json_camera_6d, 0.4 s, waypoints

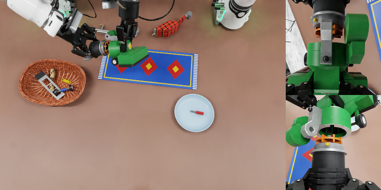R -192 -194 879, 72 40 57, -19 90 -39, 61. L -66 -188 816, -11 86 49, 40 -42 82, 41. Camera 1039, -2 -33 -94
{"right": {"position": [-0.192, -0.194, 0.879], "rotation": [0.672, -0.171, -0.720, -0.192, 0.899, -0.393], "gripper": 0.061}, "left": {"position": [-0.066, -0.188, 0.816], "rotation": [-0.912, -0.281, 0.298, 0.395, -0.417, 0.818], "gripper": 0.041}}

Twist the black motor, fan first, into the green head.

{"right": {"position": [-0.187, -0.190, 0.879], "rotation": [0.664, -0.173, -0.727, -0.202, 0.895, -0.397], "gripper": 0.021}, "left": {"position": [-0.066, -0.188, 0.815], "rotation": [-0.912, -0.281, 0.298, 0.396, -0.417, 0.818], "gripper": 0.001}}
